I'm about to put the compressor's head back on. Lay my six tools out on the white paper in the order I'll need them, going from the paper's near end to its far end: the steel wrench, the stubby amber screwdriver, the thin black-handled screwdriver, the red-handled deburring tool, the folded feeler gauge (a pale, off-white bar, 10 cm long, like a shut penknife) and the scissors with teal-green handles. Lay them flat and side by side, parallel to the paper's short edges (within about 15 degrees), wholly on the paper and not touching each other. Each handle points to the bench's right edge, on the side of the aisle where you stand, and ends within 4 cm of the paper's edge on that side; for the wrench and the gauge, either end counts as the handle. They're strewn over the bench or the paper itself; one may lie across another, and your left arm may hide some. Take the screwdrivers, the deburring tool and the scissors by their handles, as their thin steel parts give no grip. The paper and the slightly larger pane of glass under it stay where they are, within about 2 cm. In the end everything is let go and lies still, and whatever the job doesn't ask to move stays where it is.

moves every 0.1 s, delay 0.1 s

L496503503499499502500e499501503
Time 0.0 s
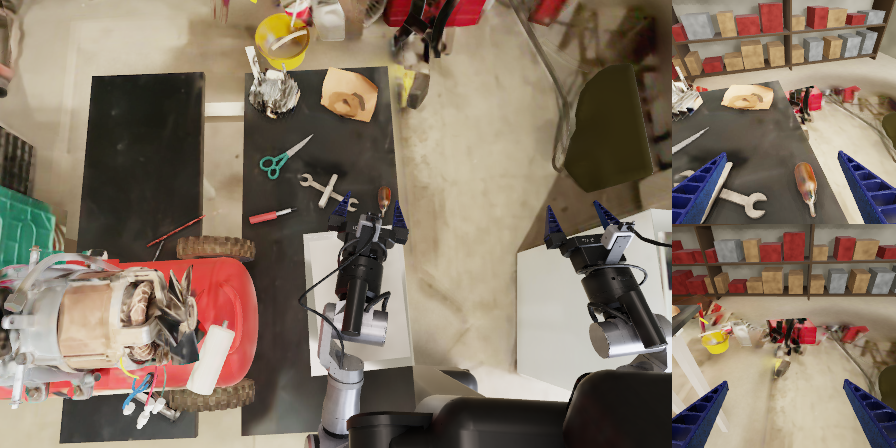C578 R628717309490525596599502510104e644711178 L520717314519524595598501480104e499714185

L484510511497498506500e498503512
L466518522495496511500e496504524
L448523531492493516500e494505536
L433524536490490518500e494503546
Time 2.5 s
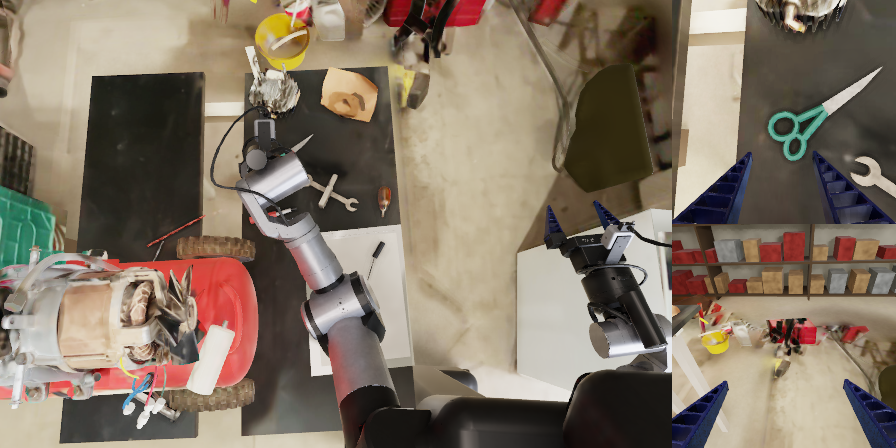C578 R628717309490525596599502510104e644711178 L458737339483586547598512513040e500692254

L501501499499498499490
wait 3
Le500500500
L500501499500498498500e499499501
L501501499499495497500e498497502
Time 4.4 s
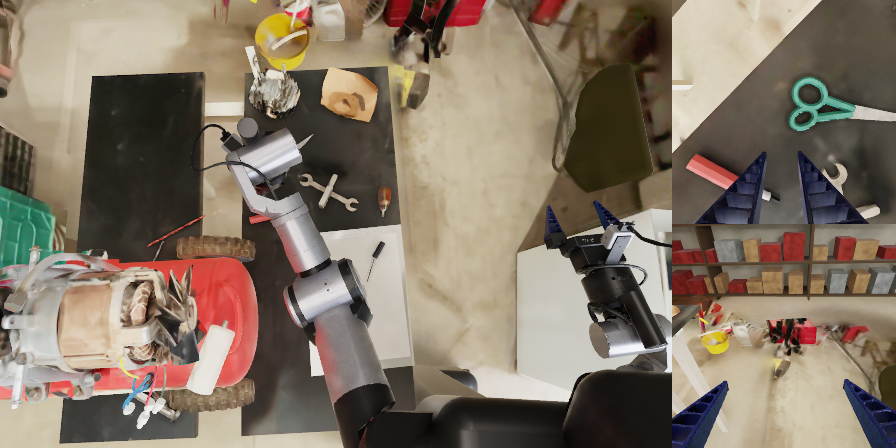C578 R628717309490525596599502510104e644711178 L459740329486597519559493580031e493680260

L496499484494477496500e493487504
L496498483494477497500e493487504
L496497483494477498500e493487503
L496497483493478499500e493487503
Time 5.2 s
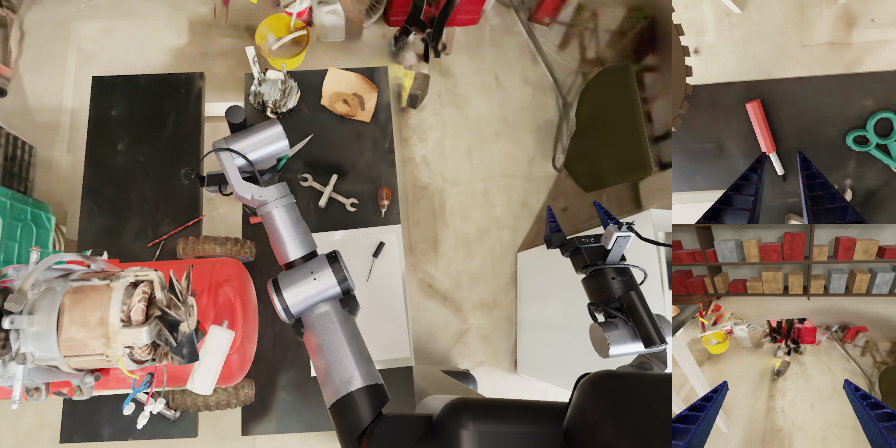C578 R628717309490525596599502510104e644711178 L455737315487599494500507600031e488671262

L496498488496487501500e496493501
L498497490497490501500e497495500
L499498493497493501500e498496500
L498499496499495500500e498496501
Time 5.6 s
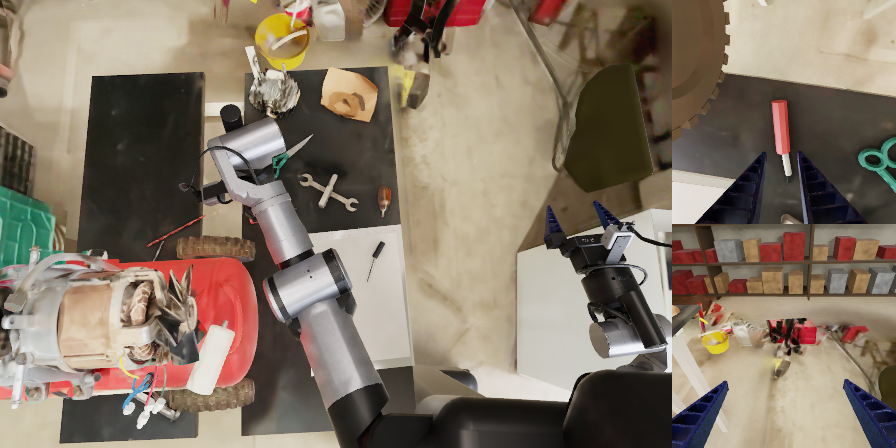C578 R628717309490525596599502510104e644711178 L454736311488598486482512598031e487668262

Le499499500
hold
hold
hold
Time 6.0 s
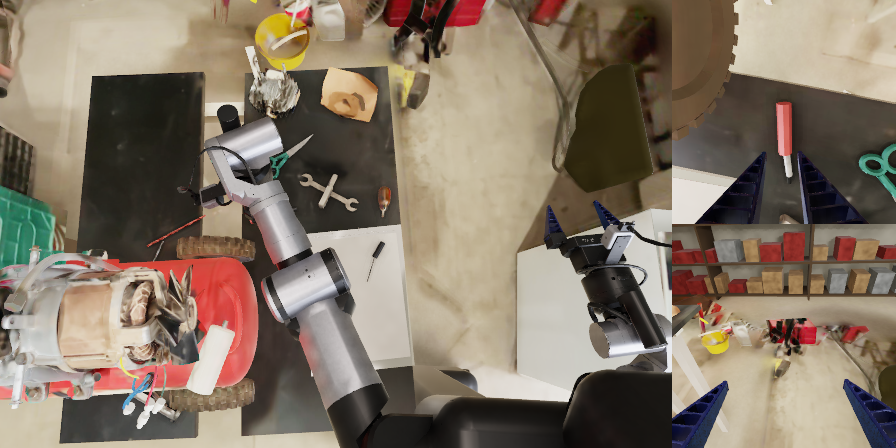C578 R628717309490525596599502510104e644711178 L454736310488598485479512597031e486670261

hold
L499511499503499500500
L498522497506498499500
L498526496504498499500
L498523498
L501519499
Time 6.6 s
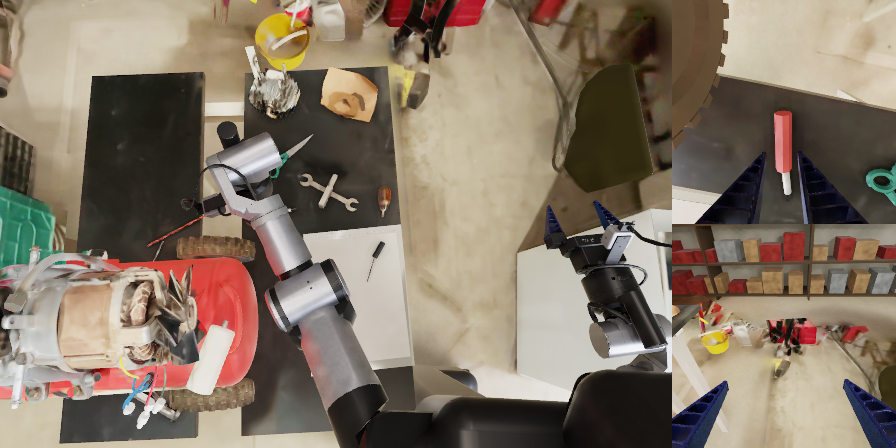C578 R628717309490525596599502510104e644711178 L453745310489599491477507597031e486677258

L501515498
L500510499
L500508499
L501504500501500500469
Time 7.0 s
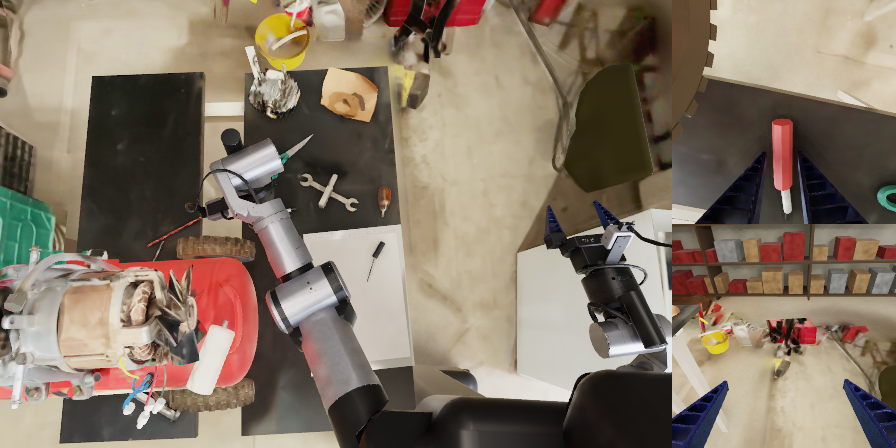C578 R628717309490525596599502510104e644711178 L453749309489599490477507597031e487678258

L501502500501500500469
L500500500500500499483
L500500500500500499483
L500500500500500500483
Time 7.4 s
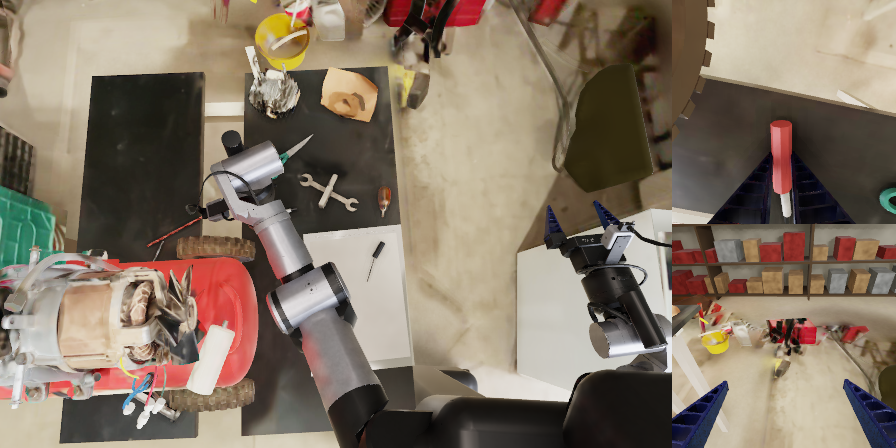C578 R628717309490525596599502510104e644711178 L453750309489599491477506597018e487679257

hold
hold
L501493501
L501485502
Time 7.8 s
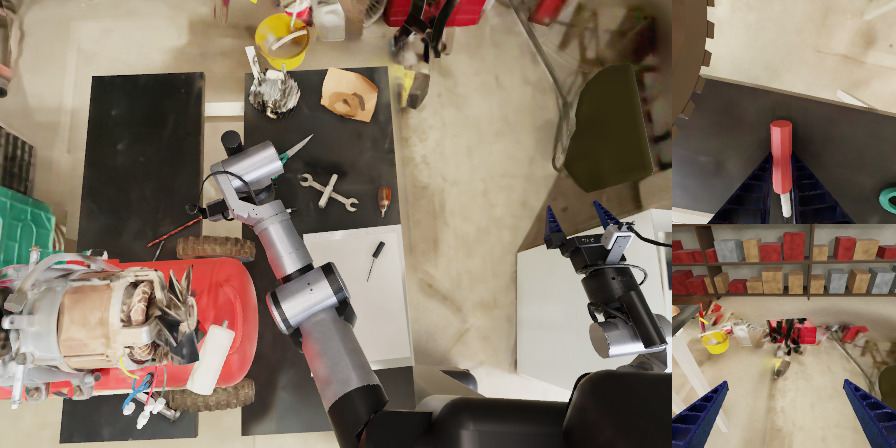C578 R628717309490525596599502510104e644711178 L454750309490599491477507597018e487679258

L504473508
L507465512500499501490
L504477509
L501494503
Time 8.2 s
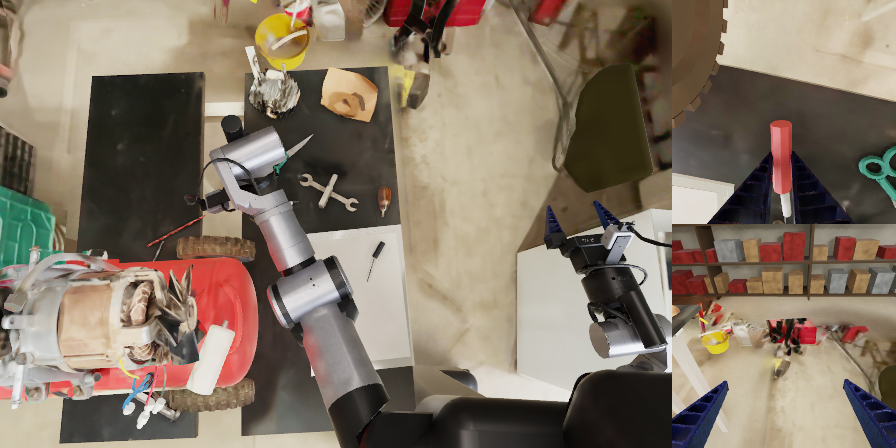C578 R628717309490525596599502510104e644711178 L456739312489599491476507597018e488675260

hold
hold
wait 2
L500499501501501500490e501502500
L504497505501505500490e502501500
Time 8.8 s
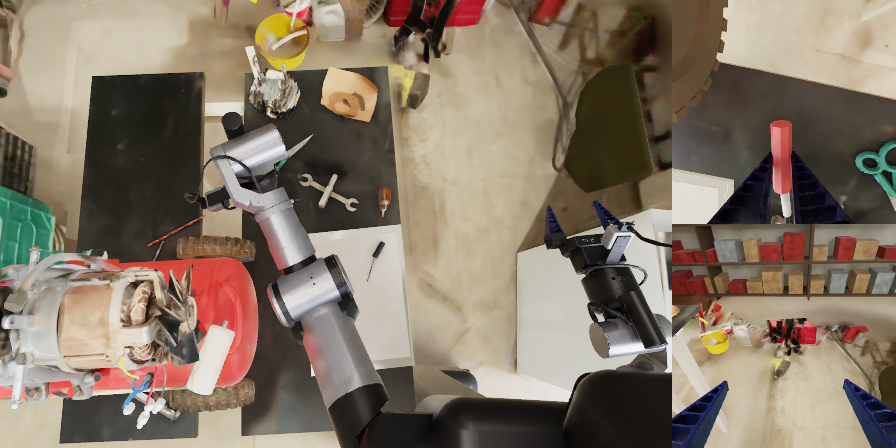C578 R628717309490525596599502510104e644711178 L456739312489599491476507597018e488674260

L511496510501509499490e502499502
L515494514502514499490e504497503
L518491518502518499490e505496504
L526490522502522499490e506494505
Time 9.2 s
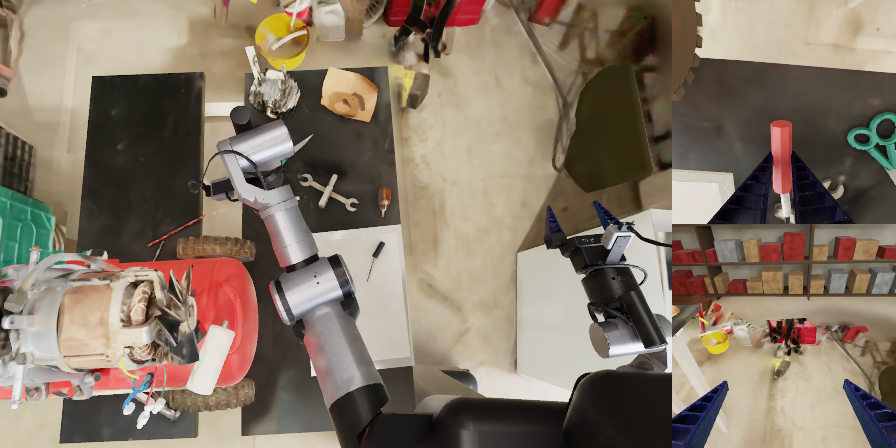C578 R628717309490525596599502510104e644711178 L461737316489599494492505600018e489674261

L529488523503525499490e507494505
L532488522503529499490e508495505
L539488522502532499490e510493506
L543488521502534499490e511492507
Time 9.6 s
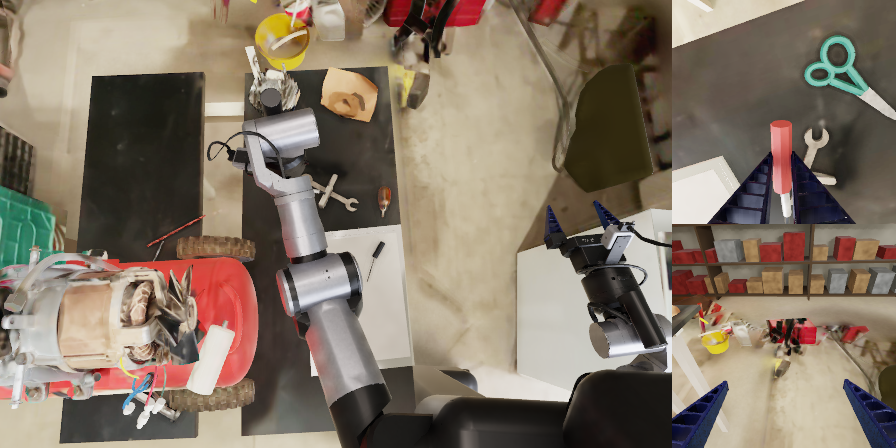C578 R628717309490525596599502510104e644711178 L474732325491600502531501595018e492671263

L546489517501536499490e511491507
L549491513500538500490e512491506
L549492509499540500490e512491506
L549494504498541500490e512491506
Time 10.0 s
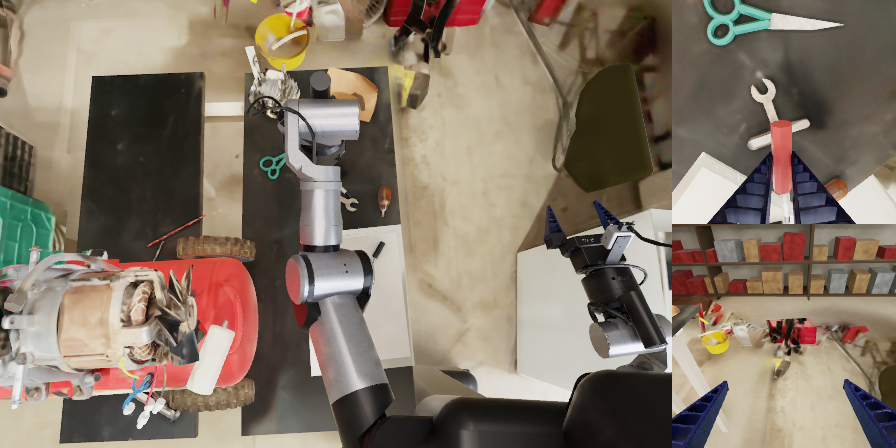C578 R628717309490525596599502510104e644711178 L494728332496600507577499564018e497667266

L548497497497541500490e512492505
L546500492496541500490e511493504
L543501488495541500490e511492504
L538503483494540500490e511492504
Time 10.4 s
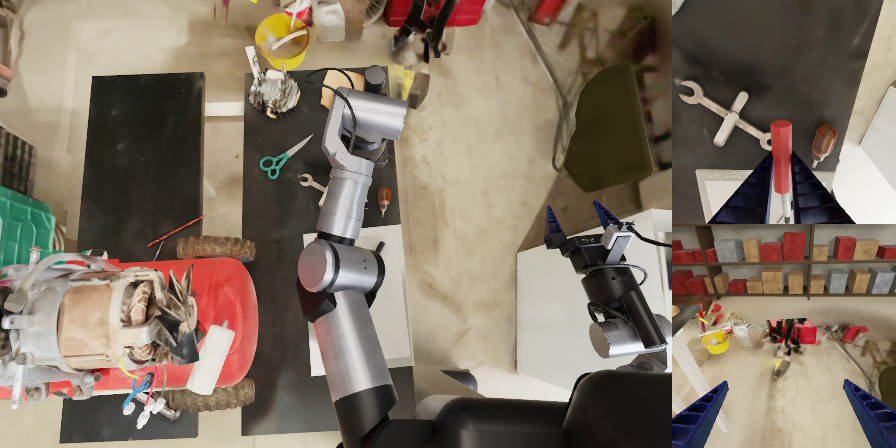C578 R628717309490525596599502510104e644711178 L515727329501600502600499507018e502663268

L533506478493538500490e510493503
L528507476492537499490e510493503
L522507475491536499490e510492503
L517507473490533499490e510492503
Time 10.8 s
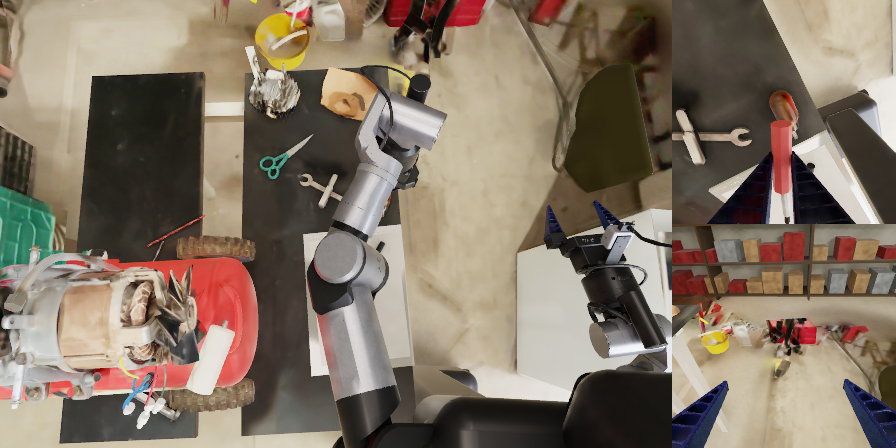C578 R628717309490525596599502510104e644711178 L530730318502599488584492446018e506660270

L512507472490530498490e508493502
L507507473490528498490e506493502
L502506474490526498490e507493502
L499504475490523498490e507493501
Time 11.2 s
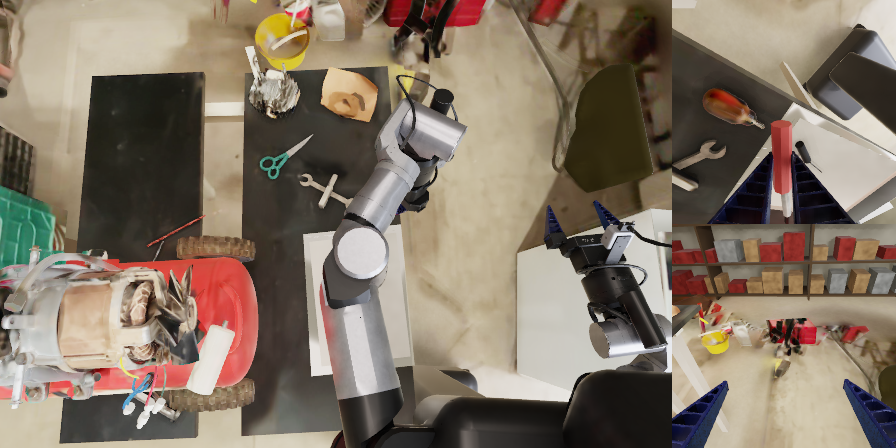C578 R628717309490525596599502510104e644711178 L534733307498597474557480421018e509657270

L497504477490520497490e506493501
L495503480490518497490e506493501
L493502483491515497490e506494501
L494501485493513497490e503495501
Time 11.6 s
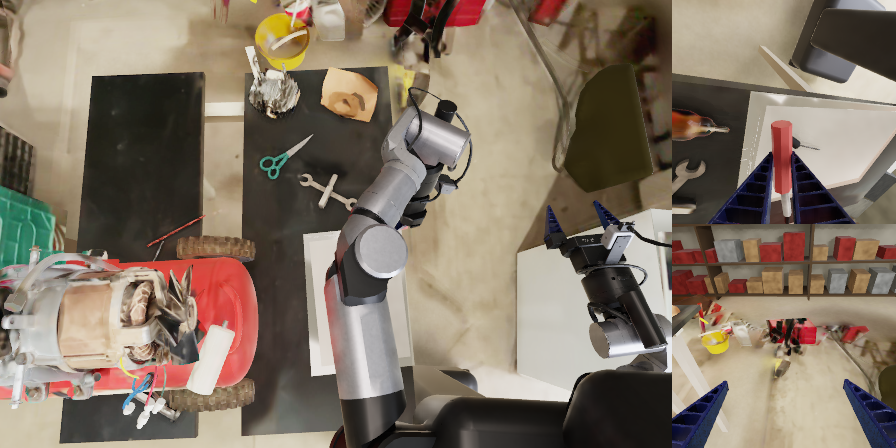C578 R628717309490525596599502510104e644711178 L533734298494592461531464412018e511654271

L493500487494511497490e502495500
L495499489494510497490e503496500
L494499492495507498490e504497500
L496499493496505498490e502497500
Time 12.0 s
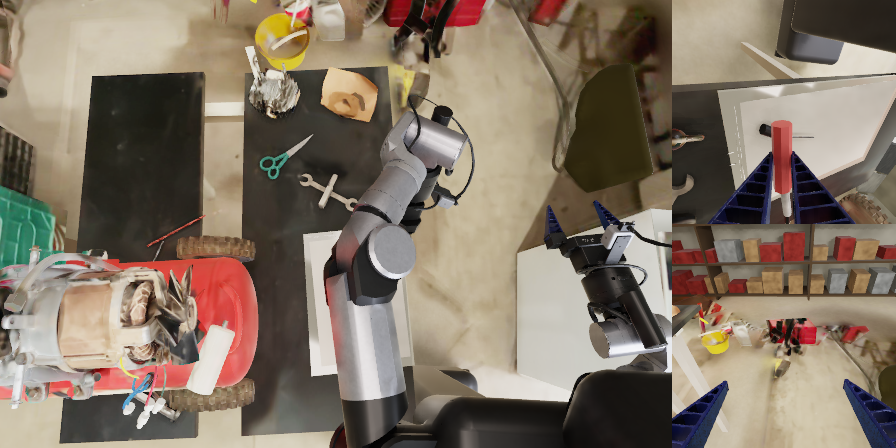C578 R628717309490525596599502510104e644711178 L530734292492588452514454412018e512652271

L496500496498504499490e501498500
L499500497499503499490e501499500
Le501500500
hold
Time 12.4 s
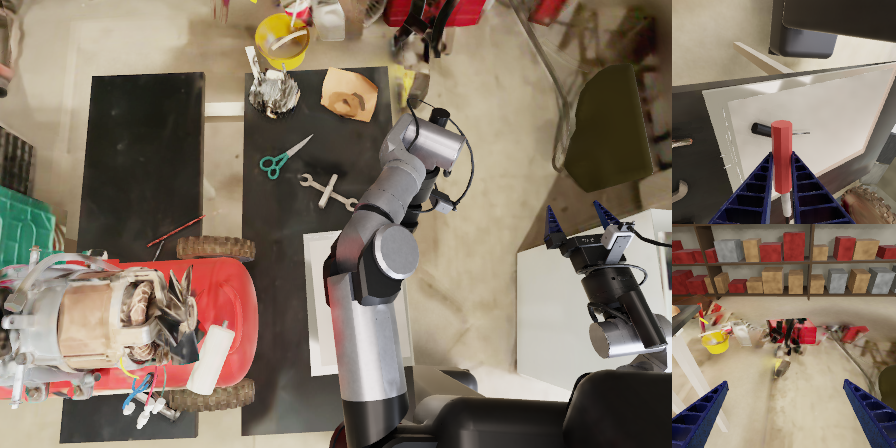C578 R628717309490525596599502510104e644711178 L529734291491587451510452413018e511651271

hold
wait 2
L498502486503500500490
L496504472506500500490
L496503471504502499490
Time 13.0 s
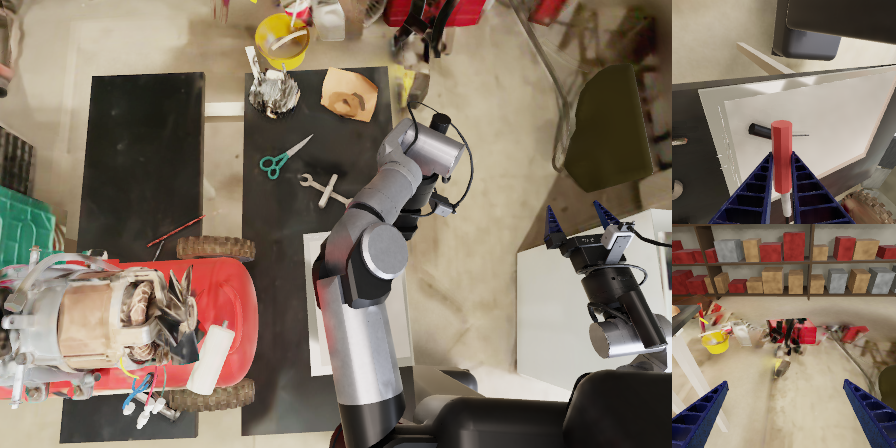C578 R628717309490525596599502510104e644711178 L528735286492589456512457411018e504647270

L496504469504503499490
L494506467506501500490
L494507462506502500490e467494488
L497504475504502500490e478501492
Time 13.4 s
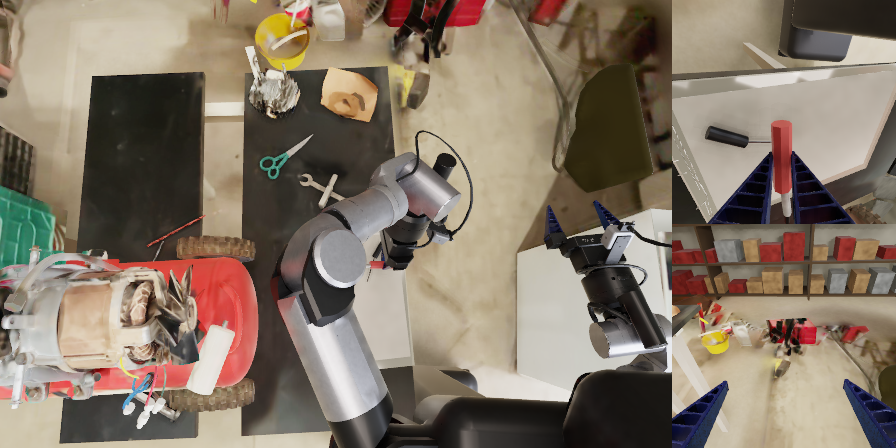C578 R628717309490525596599502510104e644711178 L526737276491592463511464407018e492641267

L500508475503501499490
L498513473505500499490
L496510476
L499511487
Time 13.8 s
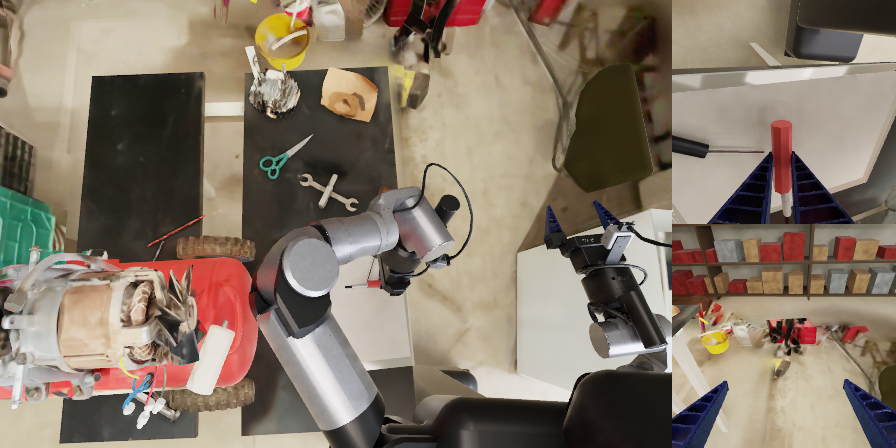C578 R628717309490525596599502510104e644711178 L525741265492595469509470405018e484641264

L500516494
L500515493e498516500
L500510495e497515500
L502505497500500500514
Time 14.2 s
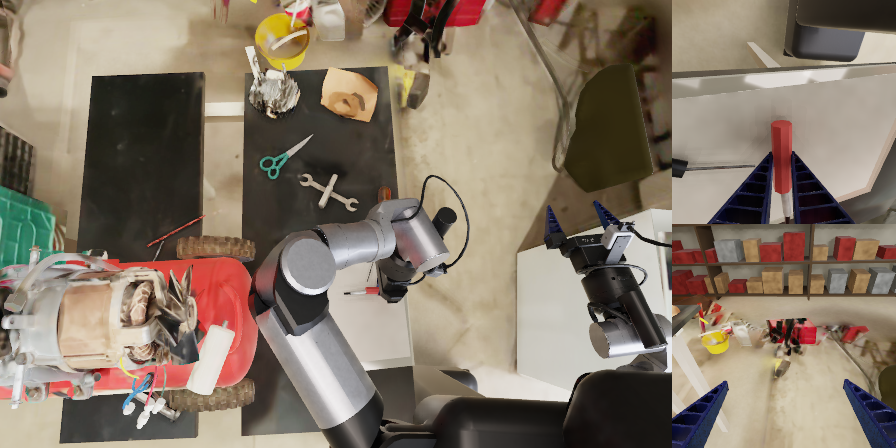C578 R628717309490525596599502510104e644711178 L525746263492595469509470405018e483644264

L501503498500500500508
L501501498500500500505
hold
hold
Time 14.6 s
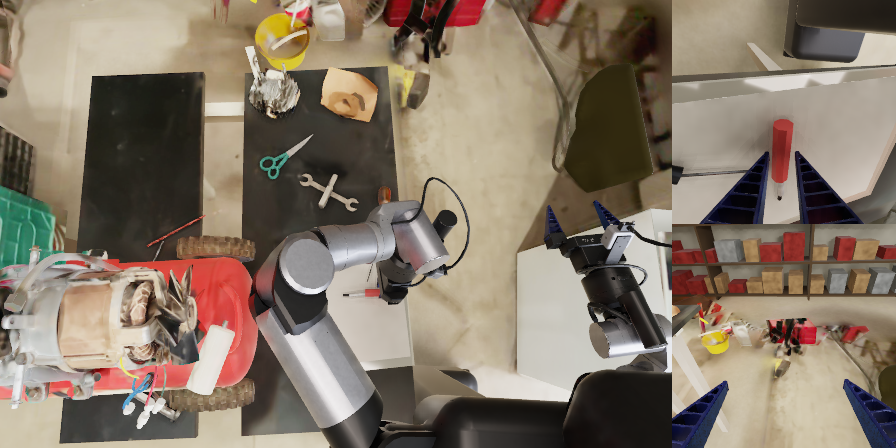C578 R628717309490525596599502510104e644711178 L525747262492595469509470405026e483645264

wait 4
L499493502
L499486504
L499472510
L500461513
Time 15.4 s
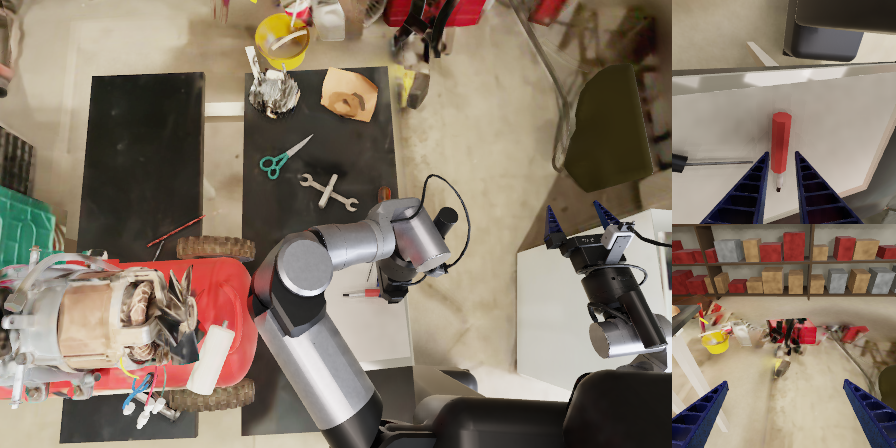C578 R628717309490525596599502510104e644711178 L524742263491595469509470405026e482643263

L501474511
L501492505
hold
hold
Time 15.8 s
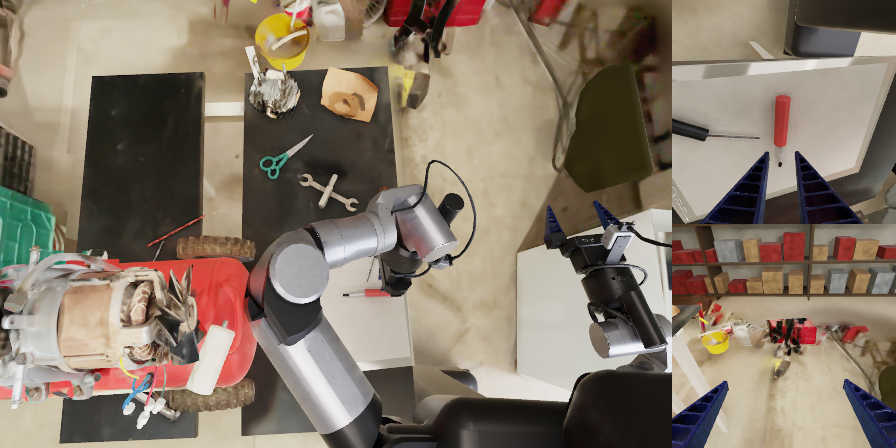C578 R628717309490525596599502510104e644711178 L525734266491595470509470405026e482639263

L501500511501493504500
L502500522502486507500
L503500526504484508500
L502500525505483508500
L502500522505483507500
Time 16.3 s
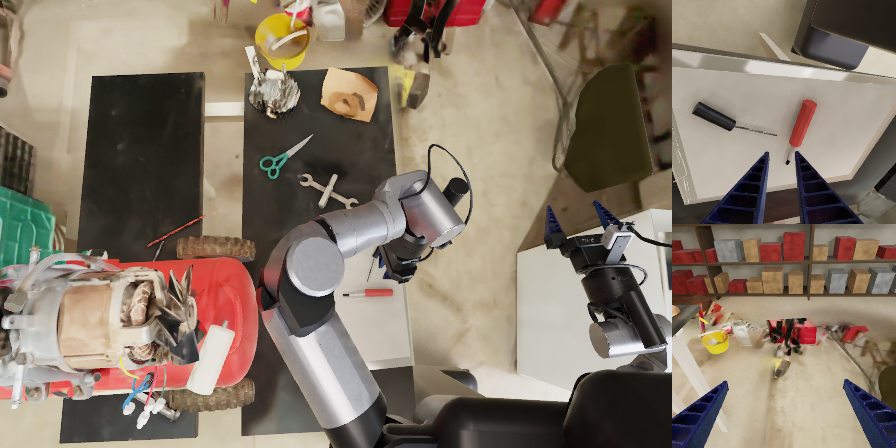C578 R628717309490525596599502510104e644711178 L526734275488595472533478408026e488640265

L501500520505483507500
L501500518505483506500
L501500515505484505500
L500500509503490503500
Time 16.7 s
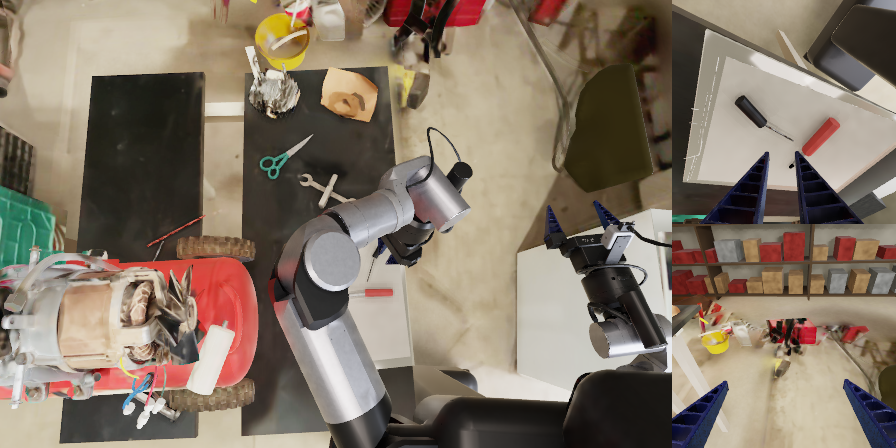C578 R628717309490525596599502510104e644711178 L527735282486596476555487417026e491640267

L500500508503491502500
L500500509504488503500
L500500508504490502500
L499500507504488502500
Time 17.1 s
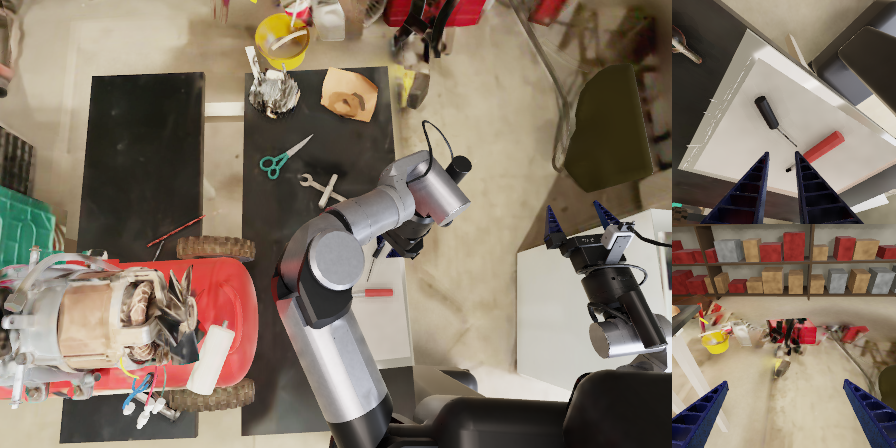C578 R628717309490525596599502510104e644711178 L527735285486597478567493426026e492639267

L497500508505484503500
L498500506504490502500
L498500504505490501500
L497500504506484501500e488501496
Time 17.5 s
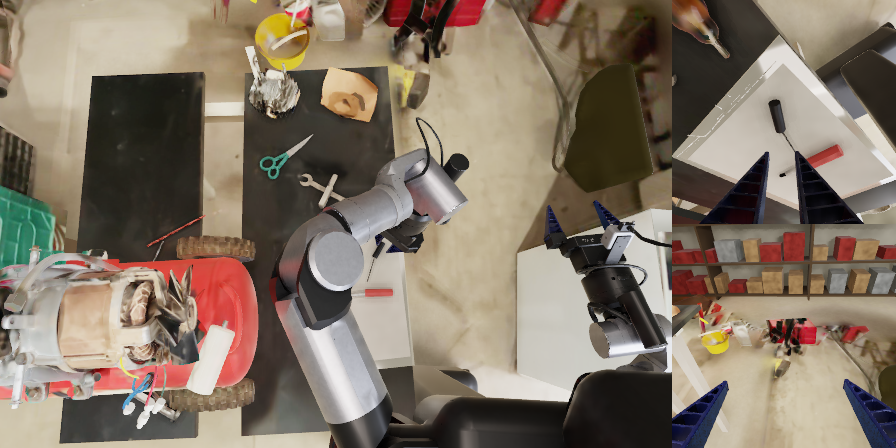C578 R628717309490525596599502510104e644711178 L526735288487598483581501442026e491639267

L497500502503491500500e491503497
hold
hold
hold
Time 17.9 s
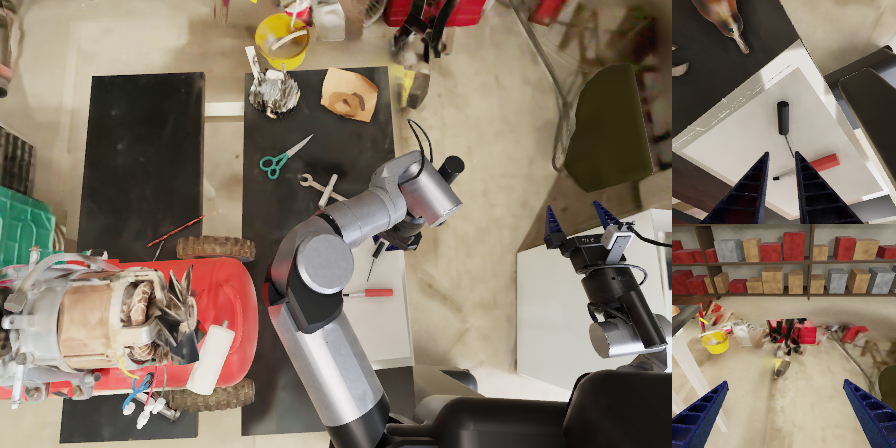C578 R628717309490525596599502510104e644711178 L525735288488598485586502449026e489639266

hold
L500503500500499500500
L500506500
L499507499
L498508499500499500500
L498508499
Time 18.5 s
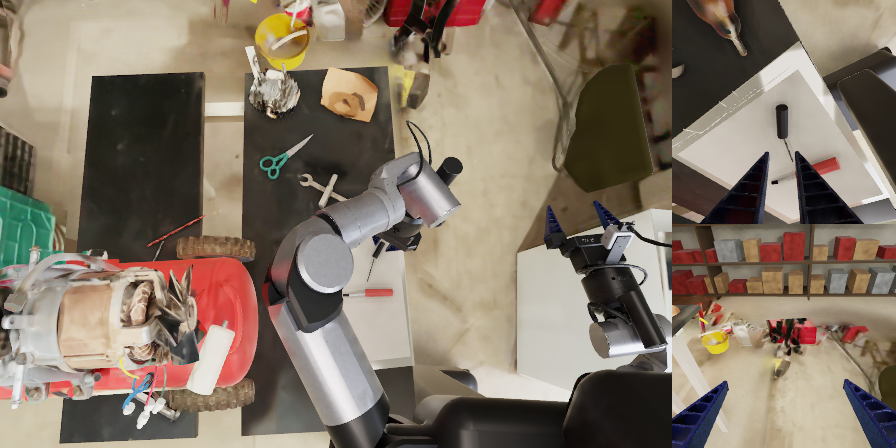C578 R628717309490525596599502510104e644711178 L525737288489598485586502449026e489640266

L498508499500498501500
L499508499
L499506499
L499506500
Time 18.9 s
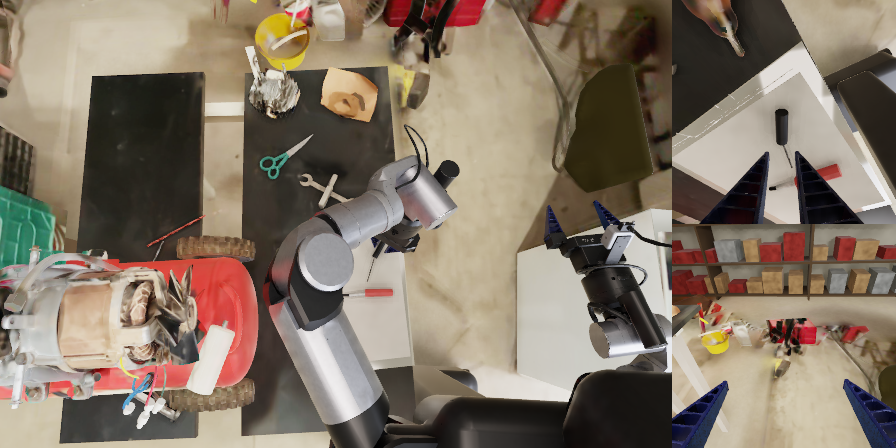C578 R628717309490525596599502510104e644711178 L525740288489598484587502451026e489641266

L499507501
L499508500
L499508500
L499508500e498509500
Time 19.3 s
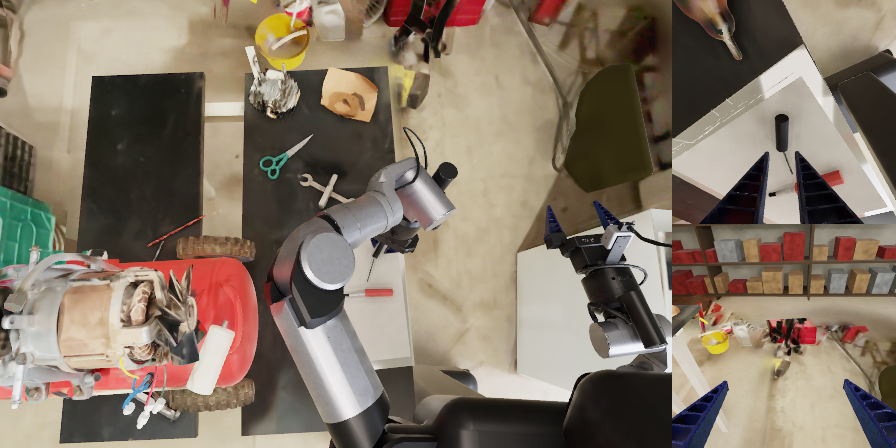C578 R628717309490525596599502510104e644711178 L525742288489598484587502451026e489643266

L499508500e498509500
L500506500
L500505501
L500506501
